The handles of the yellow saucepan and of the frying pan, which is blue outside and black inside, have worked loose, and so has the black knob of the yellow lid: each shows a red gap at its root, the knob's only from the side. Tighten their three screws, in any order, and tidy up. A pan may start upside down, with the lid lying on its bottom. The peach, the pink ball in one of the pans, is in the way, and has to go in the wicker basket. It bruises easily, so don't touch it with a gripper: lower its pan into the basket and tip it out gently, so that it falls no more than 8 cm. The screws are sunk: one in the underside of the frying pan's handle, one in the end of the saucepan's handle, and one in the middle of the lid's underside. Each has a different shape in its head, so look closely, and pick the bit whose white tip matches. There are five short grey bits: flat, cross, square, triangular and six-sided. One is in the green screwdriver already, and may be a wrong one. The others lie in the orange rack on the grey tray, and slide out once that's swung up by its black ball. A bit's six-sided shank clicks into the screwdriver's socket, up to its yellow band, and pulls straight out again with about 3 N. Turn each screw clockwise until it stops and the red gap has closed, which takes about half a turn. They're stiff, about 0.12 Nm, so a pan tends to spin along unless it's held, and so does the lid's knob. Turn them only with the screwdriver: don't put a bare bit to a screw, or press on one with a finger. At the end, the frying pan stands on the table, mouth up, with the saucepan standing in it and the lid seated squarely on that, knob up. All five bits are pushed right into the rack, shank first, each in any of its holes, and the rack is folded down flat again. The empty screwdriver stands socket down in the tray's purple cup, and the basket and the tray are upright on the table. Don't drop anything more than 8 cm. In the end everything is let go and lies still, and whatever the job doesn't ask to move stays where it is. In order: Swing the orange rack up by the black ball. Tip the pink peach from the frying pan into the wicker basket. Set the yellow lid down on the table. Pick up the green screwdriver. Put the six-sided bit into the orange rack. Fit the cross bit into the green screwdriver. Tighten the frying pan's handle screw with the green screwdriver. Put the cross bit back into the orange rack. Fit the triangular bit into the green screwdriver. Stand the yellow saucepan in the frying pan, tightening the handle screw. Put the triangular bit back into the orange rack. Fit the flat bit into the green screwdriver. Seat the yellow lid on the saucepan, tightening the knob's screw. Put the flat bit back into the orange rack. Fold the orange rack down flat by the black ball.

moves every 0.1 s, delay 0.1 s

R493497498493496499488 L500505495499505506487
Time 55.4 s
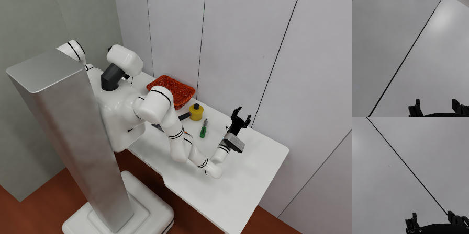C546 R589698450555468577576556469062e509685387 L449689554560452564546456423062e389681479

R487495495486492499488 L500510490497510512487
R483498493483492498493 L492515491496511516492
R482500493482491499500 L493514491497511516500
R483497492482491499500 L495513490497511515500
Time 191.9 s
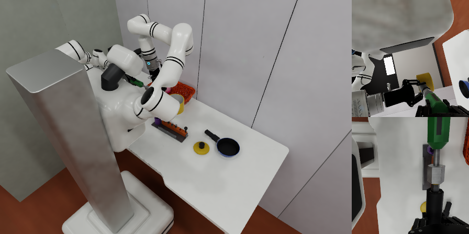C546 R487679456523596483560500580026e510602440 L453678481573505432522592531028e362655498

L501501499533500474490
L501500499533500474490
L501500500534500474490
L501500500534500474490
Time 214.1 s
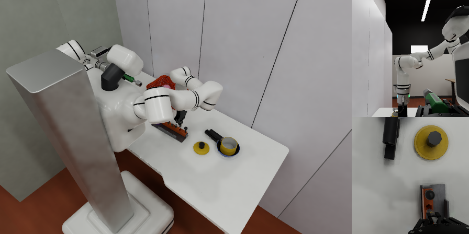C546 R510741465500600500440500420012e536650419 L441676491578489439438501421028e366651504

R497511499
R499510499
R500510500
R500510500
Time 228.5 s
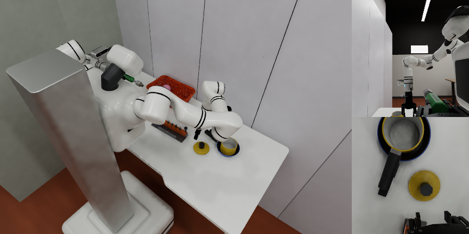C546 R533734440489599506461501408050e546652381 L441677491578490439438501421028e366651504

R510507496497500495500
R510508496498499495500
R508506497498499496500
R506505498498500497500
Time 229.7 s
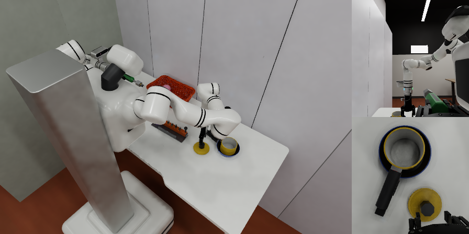C546 R539739437500600500462500407050e545654384 L441677491578490439438501421028e366651504

R499515501500502500500
R498530501
R497528499500502501500
R498522499
R500522499
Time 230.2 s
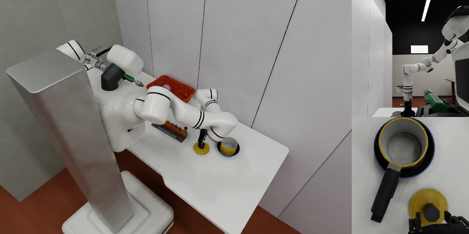C546 R539749438500600500460500408050e543658385 L441677491578490439438501421028e366651504

R498515498499501500460
R499505499500501500460
R500501499500500500464
R501500498500500500471
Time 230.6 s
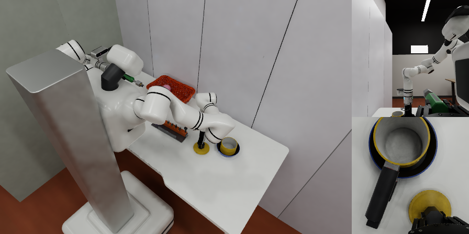C546 R538752438500600500460500408030e542659385 L441677491578490439438501421028e366651504

R501500499500500500471
R501500499500500500471
R501478499
R501455499
R503468501
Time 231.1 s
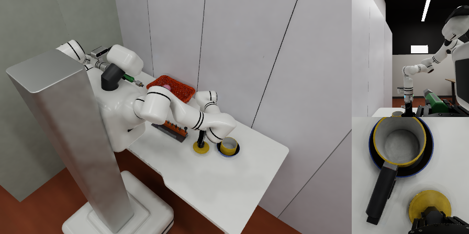C546 R537744437499600500460500409030e543658384 L441677491578490439438501421028e366651504

R503490500
hold
hold
hold
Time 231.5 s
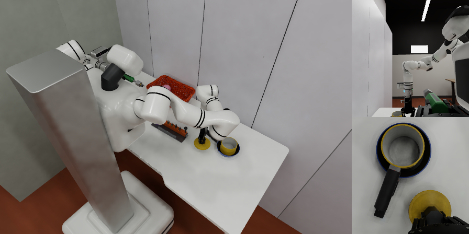C546 R538741437500600500460500408030e545654382 L441677491578490439438501421028e366651504

R490489504505500506490 L501500500494499504490
R480479509510499511490 L501500499489499508490
R479476508512499513490 L505501495493500505490
R478477507511499513490 L510501492
R478477506511499513490 L507500495
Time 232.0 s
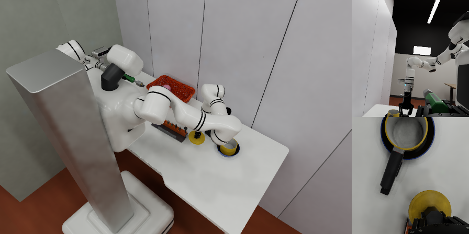C546 R529731442482597516462508408030e545653375 L443676490579489440439490421028e364650504

R477476508512499513490 L502500499
R477476507512499513490 L500501500
R476476508512499513490
R477476508511499514490
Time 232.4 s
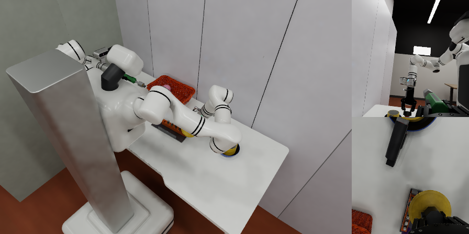C546 R518719446462586534462519409030e542654366 L444676490579489440439490421028e364650504

R477476508511499514490
R476476509512500514490
R475475509512499514490
R476475510512499514490
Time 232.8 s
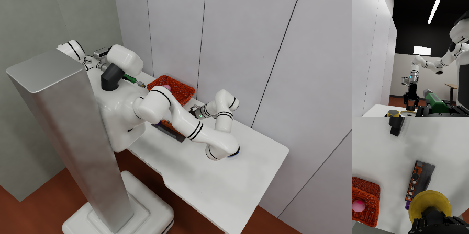C546 R510710449448572545460526412030e538657361 L443677490579489440439489421028e364650504

R476475510512499514490
R475475510511499514490
R475474510512499514490
R476474510513499514490e482522503
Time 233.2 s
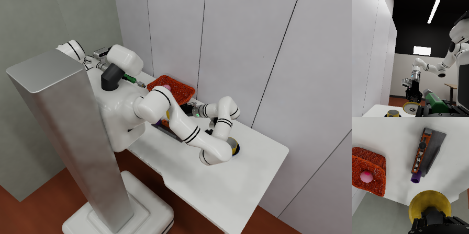C546 R500699454435552554457534416030e533663360 L443677489579489440439489421028e364650504

R476474510512499515490e481522505
R475473510512498515490
R476473510512498514490
R486484506507500508490
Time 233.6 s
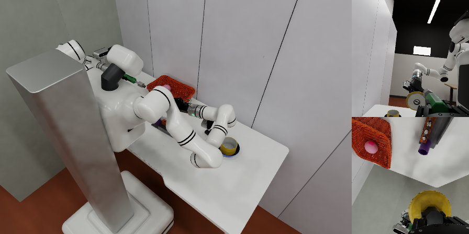C546 R490689457425529559452539421030e527670361 L443677489579489440439489421028e364650504

R488486505506500508490
R486483506508499509490
R485482507508499509490
R491490504504500505490
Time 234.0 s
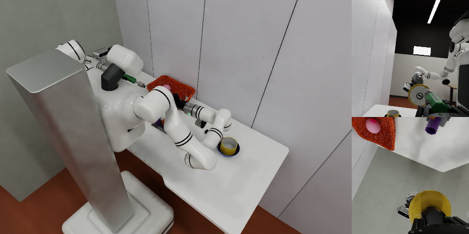C546 R485683459422515561449541424030e522674363 L443677489579489440439489421028e364650504

R493492503503500505490
R493491503504499505490
R492491503504499505490
R494492503504500504490
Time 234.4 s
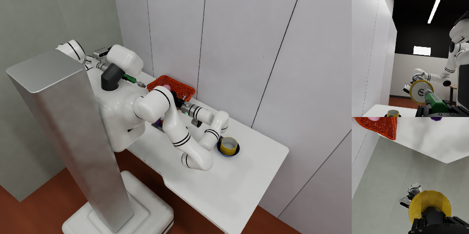C546 R482680460421508561447541426030e520676365 L443677489579489440439489421028e364650504

R494493503503500503490
R495494502502500503490
R495494502503500503490
R495494502503500503490
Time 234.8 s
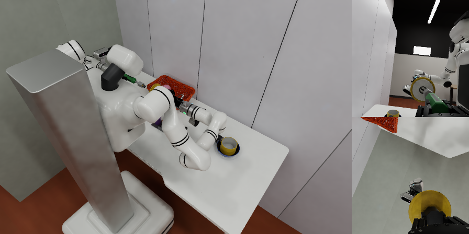C546 R480678461421502561446543428030e518678366 L443677489579489440439489421028e364650504

R497495502502500503490
R499497501
hold
hold
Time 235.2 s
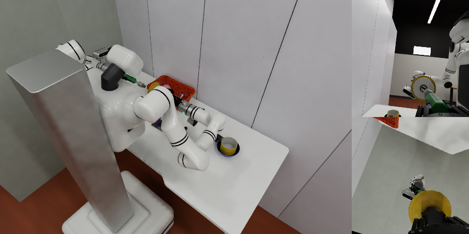C546 R480677462421500561445542428030e517678366 L443677489579489440439489421028e364650504

hold
L509499494501500500490
L516499489502500499490
L513499491
L510500494
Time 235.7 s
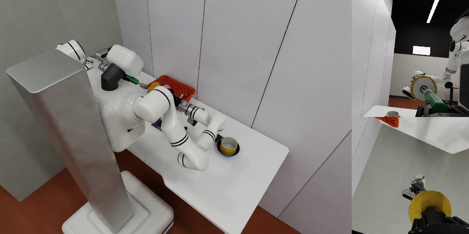C546 R480677462421499561445542428030e517678366 L448676486579489440439491422028e363650503

L510500494
L509499495
L507499496
L506499497
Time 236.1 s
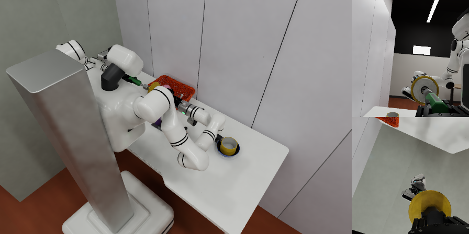C546 R480677462421499561445542428030e517678366 L451676484579489440439491421028e363650503

L506500497
L505500498
L505499497
L506499495
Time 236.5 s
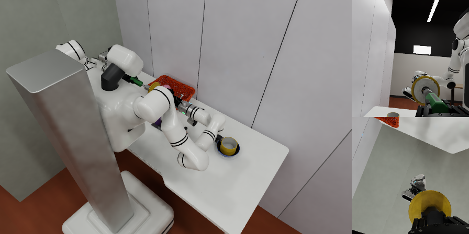C546 R480677462421499561444542429030e517678366 L453677483580490440439491421028e362650503

R498499500 L505499496
R496499499 L503498496
R496499499 L503498496
R496499500 L503498496
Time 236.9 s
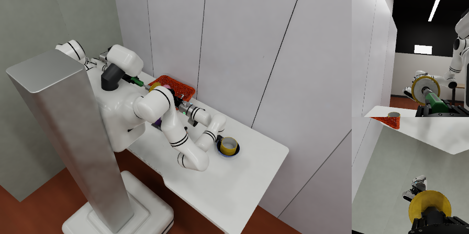C546 R481677462421500562444542429030e517678366 L453677483580490441440491421028e362650503

R495498500 L502498496
R495498499 L502498496
R495498499 L502498496
R495498499 L502498496
R495498499 L502498496
R495498500 L502498496
R495498500 L502498496
R495498499 L502498496
R495498499 L502498496
R495498500 L502498496
R495498500 L500497498
R495498499 L498497500
R495498499 L496497501
R497499500 L496498503
L498498502
hold
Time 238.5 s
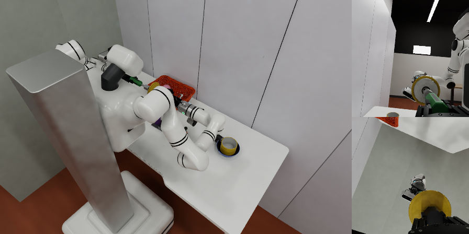C546 R479677462421499561445542428030e517678366 L452677483579489440439491421028e362650503

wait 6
L501500500
L502499499
L503499497
L503500497
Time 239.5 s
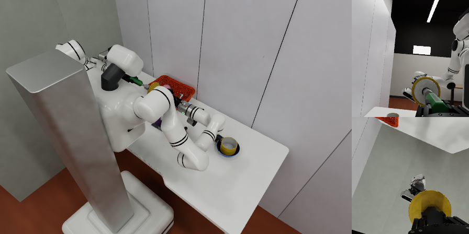C546 R479677462421499561445542428030e517678366 L453676483579489440439491421028e362649503

L503501498
L503501497
L502500498
hold
